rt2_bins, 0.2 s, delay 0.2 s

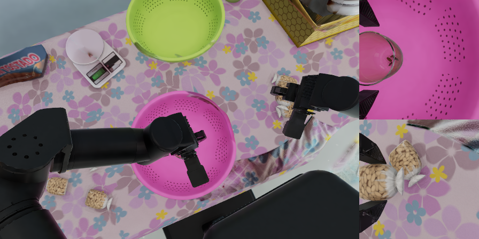R 287 -382 56, 23 -19 -95, 63 78 0, 65. L 258 21 60, -1 -1 -100, 0 100 -1, 103. Camera 196 57 951, 17 -7 -98, -38 -92 0

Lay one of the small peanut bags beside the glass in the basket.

0 129 129 136 128 128 128 128 128 128 137 128 128 128 1
